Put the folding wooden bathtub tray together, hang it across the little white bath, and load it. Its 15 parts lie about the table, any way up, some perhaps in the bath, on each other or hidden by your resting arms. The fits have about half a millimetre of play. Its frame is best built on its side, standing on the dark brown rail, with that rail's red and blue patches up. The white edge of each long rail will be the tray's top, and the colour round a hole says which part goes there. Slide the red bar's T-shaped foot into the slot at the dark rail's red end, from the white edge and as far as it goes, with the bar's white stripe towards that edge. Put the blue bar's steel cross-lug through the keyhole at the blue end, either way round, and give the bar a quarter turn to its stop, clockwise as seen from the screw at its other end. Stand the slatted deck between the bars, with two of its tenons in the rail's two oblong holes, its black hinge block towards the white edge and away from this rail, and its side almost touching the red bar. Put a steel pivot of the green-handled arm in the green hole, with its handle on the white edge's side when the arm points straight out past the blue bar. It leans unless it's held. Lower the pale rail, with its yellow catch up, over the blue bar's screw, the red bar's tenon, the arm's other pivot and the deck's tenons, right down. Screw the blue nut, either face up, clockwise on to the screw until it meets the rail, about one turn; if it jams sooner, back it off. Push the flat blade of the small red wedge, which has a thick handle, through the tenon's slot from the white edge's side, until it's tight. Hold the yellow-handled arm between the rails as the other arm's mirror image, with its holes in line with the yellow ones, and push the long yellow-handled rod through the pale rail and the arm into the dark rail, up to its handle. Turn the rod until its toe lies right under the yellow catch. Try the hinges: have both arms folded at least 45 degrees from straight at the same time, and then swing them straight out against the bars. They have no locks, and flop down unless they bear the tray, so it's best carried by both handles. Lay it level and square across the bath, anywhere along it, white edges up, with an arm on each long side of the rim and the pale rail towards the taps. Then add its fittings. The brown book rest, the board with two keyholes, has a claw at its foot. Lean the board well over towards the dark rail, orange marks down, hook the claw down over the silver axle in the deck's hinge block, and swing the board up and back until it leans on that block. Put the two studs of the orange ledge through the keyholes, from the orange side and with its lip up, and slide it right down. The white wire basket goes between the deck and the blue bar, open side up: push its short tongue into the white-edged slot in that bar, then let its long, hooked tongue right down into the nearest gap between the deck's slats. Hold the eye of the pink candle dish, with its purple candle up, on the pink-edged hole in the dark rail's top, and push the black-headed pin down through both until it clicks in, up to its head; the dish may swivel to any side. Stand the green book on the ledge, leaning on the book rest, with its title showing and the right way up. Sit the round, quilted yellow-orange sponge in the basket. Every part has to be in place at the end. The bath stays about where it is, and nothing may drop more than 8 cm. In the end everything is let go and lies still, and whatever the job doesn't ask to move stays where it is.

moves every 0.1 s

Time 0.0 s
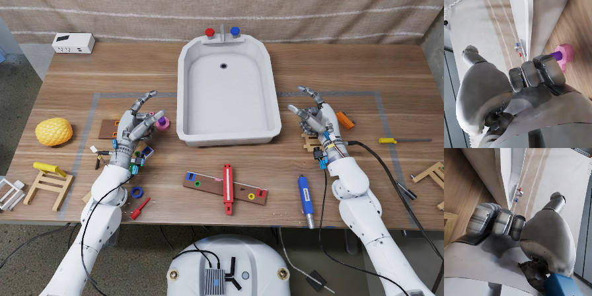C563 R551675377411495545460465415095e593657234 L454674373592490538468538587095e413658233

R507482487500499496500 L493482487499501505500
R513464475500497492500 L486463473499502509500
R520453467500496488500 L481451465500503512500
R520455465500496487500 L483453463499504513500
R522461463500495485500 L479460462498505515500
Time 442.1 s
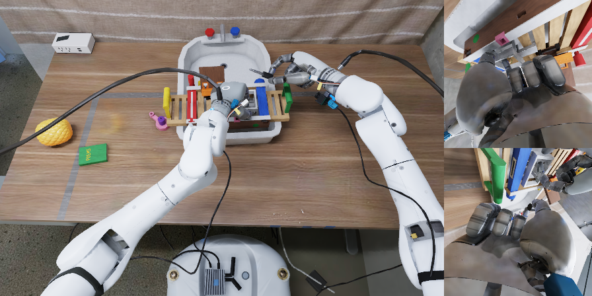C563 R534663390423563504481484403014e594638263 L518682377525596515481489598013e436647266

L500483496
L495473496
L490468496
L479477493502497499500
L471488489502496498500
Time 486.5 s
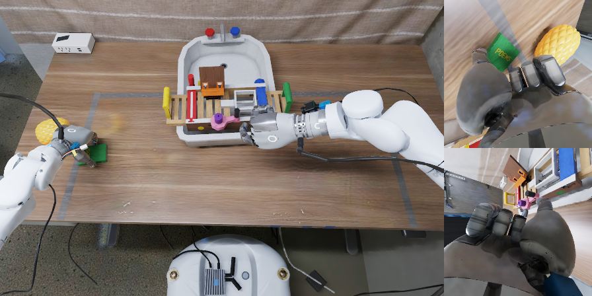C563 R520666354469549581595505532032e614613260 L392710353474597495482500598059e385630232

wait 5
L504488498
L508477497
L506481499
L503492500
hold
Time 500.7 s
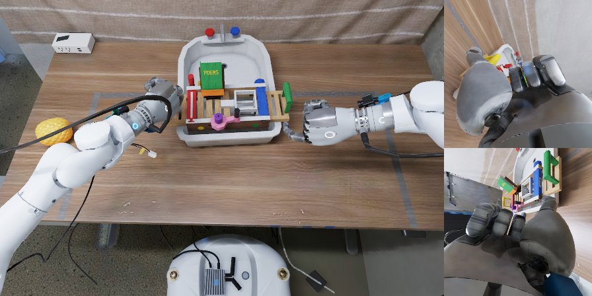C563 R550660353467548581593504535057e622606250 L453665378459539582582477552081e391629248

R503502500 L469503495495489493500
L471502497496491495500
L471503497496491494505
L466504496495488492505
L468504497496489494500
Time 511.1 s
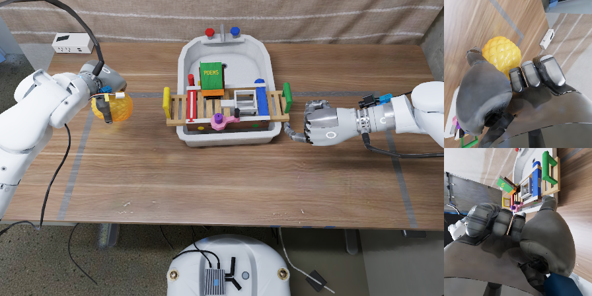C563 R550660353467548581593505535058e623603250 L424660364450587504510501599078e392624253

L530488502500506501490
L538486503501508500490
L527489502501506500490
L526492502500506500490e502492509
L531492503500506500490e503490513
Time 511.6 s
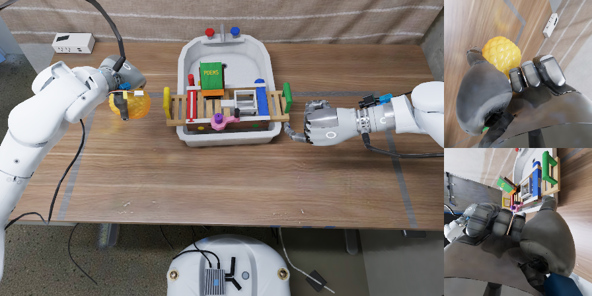C563 R550660353467548581593505535058e623603250 L438656364451587509520501598078e395624258

L537490505501508500490
L527492503501506500490
L527494503500505500490
L532494504500506500490
L539493505501508500490e510492517
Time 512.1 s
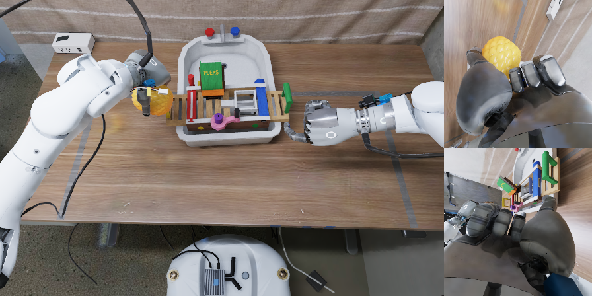C563 R550660353467548581593505535058e623603250 L454653365453587514531501595078e399622265

L525495503501505501490e504490511
L525495503500505501490
L532495504500506500490
L539494505500508500490
L525496504500505500490e507491512
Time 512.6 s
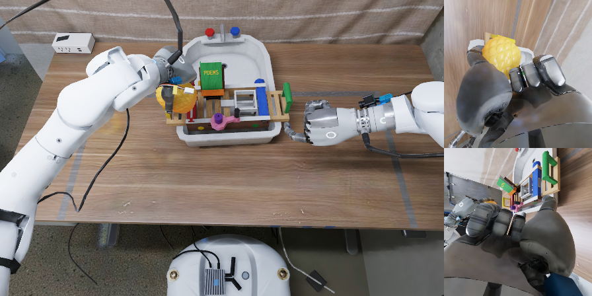C563 R550660353467548581593505535058e623603250 L469651365455587519540501592078e405620271

L524495505501505500490e507489512
L529495506501506501490
L538495506501508500490
L526497505500505500490
L524498507500505501490
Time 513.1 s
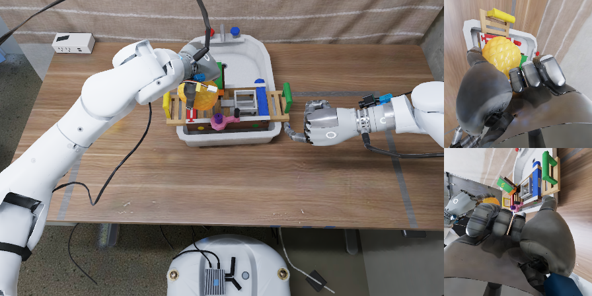C563 R550660353467548581593505535058e623603250 L483649367457587524549500587078e411617277

L530498510500506501490e516488515
L538498511501507500490e519486517
L524498508501505500490
L523499509500505501490
L528500512500506501490
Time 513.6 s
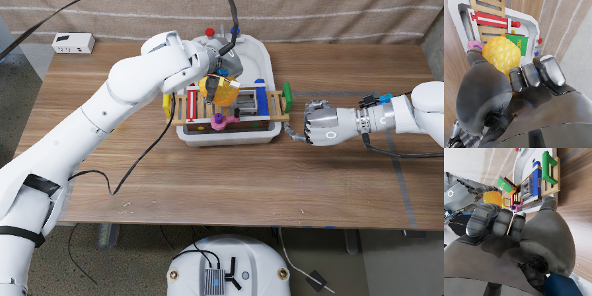C563 R550660353467548581593505535058e623603250 L497649371460587528557500582078e419613283

L537500513501507500490
L523500509500505500490
L521504511500505501490
L525507516501507501490
L526507514500507500490
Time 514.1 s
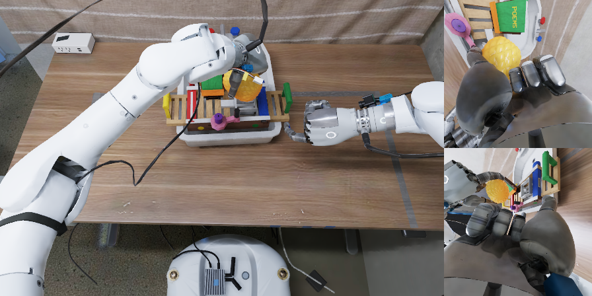C563 R550660353467548581593505535058e623603250 L512651375464587533567499575078e430609287

L515513515500506500490
L507518518500506501490
L502515511500504501490
L498513509500503501490
L498513510500503501490
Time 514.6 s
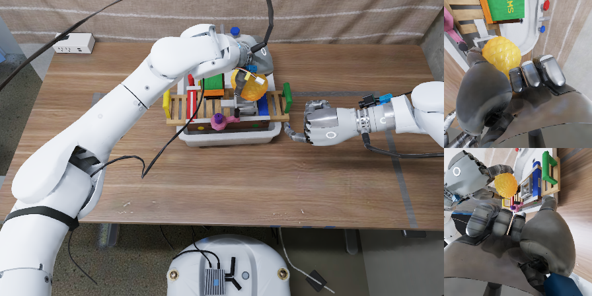C563 R550660353467548581593505535058e623603250 L516657381467587536572499569078e436607289

L496514509500503501490
L498507505
L497506505
L499506505500501500490
L499507505500502501490
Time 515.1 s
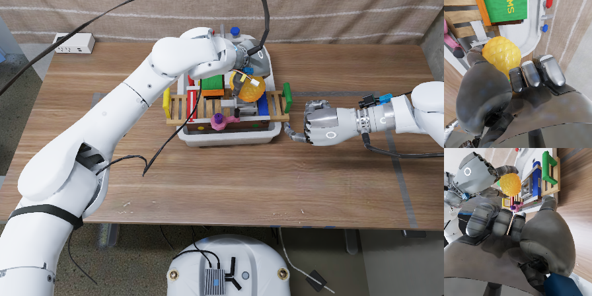C563 R550660353467548581593505535058e623603250 L515663384468587537575499567078e439606290

L498506505
L498505504500502500490
L498506504
L498505504
L499502502
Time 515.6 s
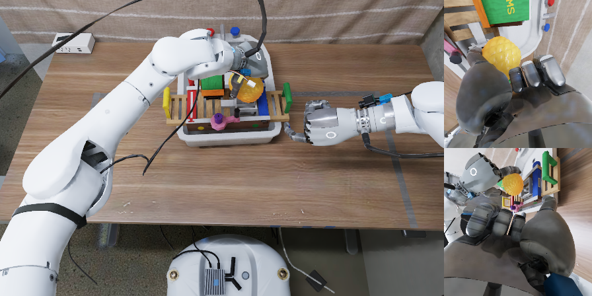C563 R550660353467548581593505535058e623603250 L514665385469587537576499565078e441605290

hold
hold
hold
L501502500
L501505499
L501506498500501499490
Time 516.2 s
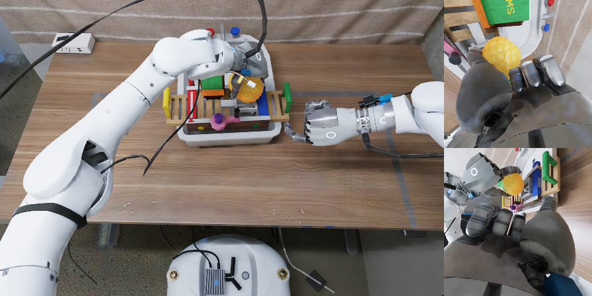C563 R550660353467548581593505535058e623603250 L514666386469587538576499565078e441606290

L502508497
L501509497499500499490
L502508497
L502507498
L501507498499500499490
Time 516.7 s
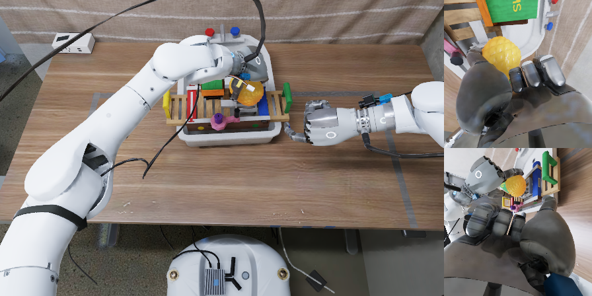C563 R550660353467548581593505535058e623603250 L515669385470588537576499565078e441607290

L501507498
L500507499
L501506499
L500506499
L500506499
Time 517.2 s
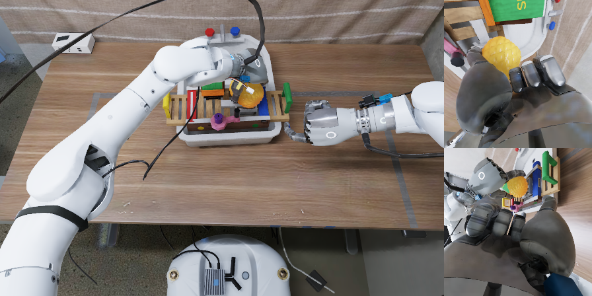C563 R550660353467548581593505535058e623603250 L515671384471588537576499564078e441608289

L500506499
L500506500
L500506500
L500504499
L500503499
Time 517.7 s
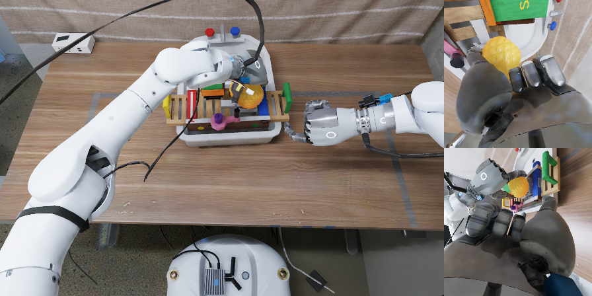C563 R550660353467548581593505535058e623603250 L515672385471588537576498565078e441608289

L500503499
L500503499
L500503499
L500503499
L500503499
L500502499
hold
L500500500
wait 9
L500500500500500500520
L500500500500500500520
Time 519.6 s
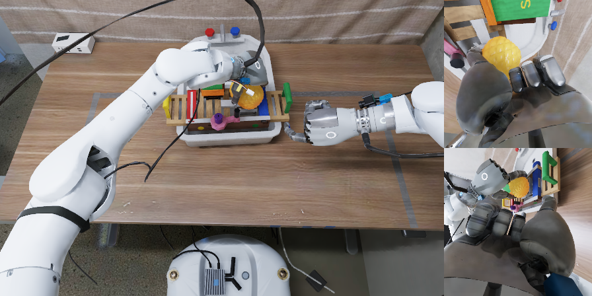C563 R550660353467548581593505535058e623603250 L515672385470588537576499565084e441609289

L500500500500500500517
hold
hold
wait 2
L502493497
L505486494
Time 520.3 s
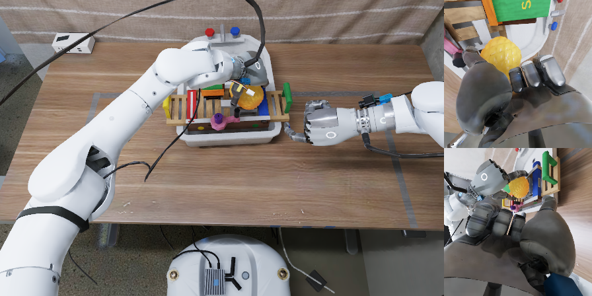C563 R550660353467548581593505535058e623603250 L515672384470588536576500565092e441608289

L507481494
L508480494
L507480494
L508479494
L506477493
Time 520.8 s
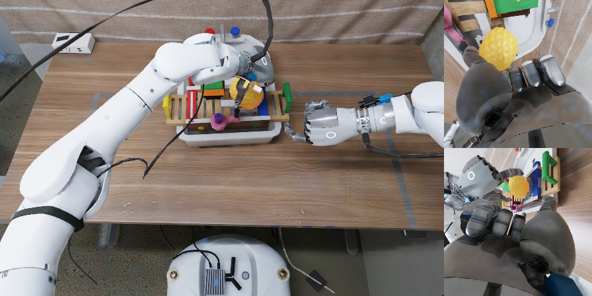C563 R550660353467548581593505535058e623603250 L518664379470588536576500565092e438608289

L504474493
L494471490
L484469488
L476470487
L474473484
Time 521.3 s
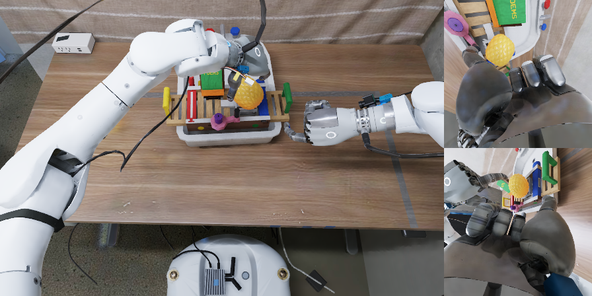C563 R550660353467548581593505535058e623603250 L511651374470588536576500565092e428606287

L472479482
L471483482
L476489485
L475493484
L472496482
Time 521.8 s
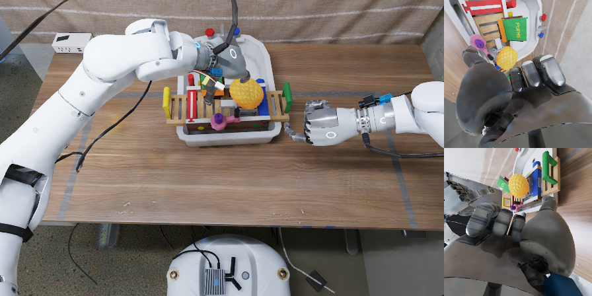C563 R550660353467548581593505535058e623603250 L497645366470588536576499565093e414607282

L470498482
L471497482
L471498481
L472498483
L483498489
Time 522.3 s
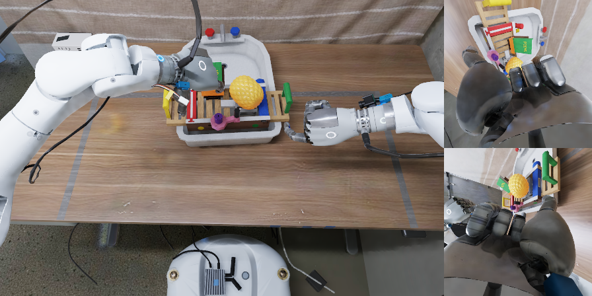C563 R550660353467548581593505535058e623603250 L482644358470588536576499565093e401608273

L487498491
L487498490
L486498491
L489498493
L492498494
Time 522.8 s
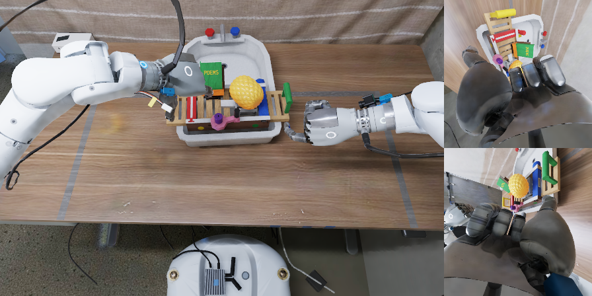C563 R550660353467548581593505535058e623603250 L476644354470588536576499565093e396607268

L493499495
L494499496
L494499496
L494498496
L495498496
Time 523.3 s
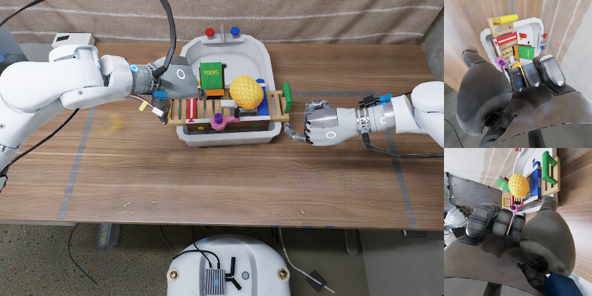C563 R550660353467548581593505535058e623603250 L472644353470588536576499565093e394607266

L498498498
hold
hold
hold
hold
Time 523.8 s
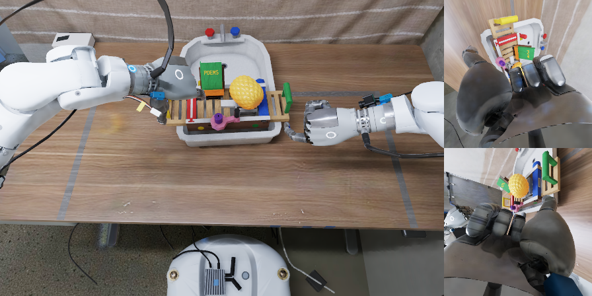C563 R550660353467548581593505535058e623603250 L472644352470588537576499565093e393607265

hold
hold
hold
hold
hold
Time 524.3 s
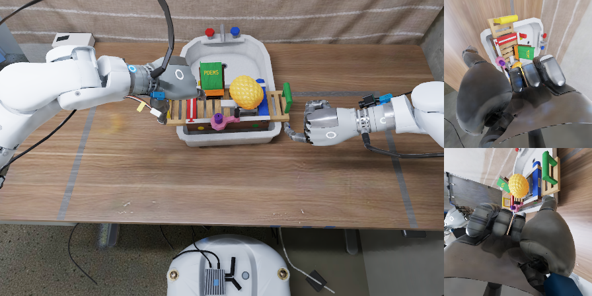C563 R550660353467548581593505535058e623603250 L472644352470588537576499565093e393607265

hold
hold
hold
hold
hold
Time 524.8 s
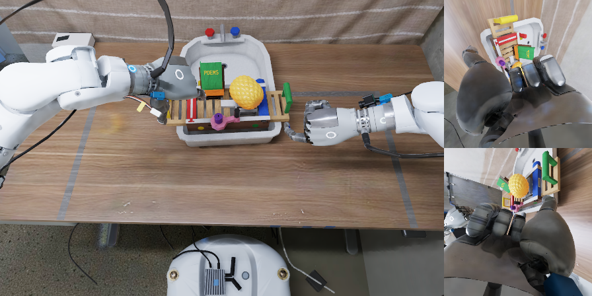C563 R550660353467548581593505535058e623603250 L472644352470588537576499565093e393607265

done
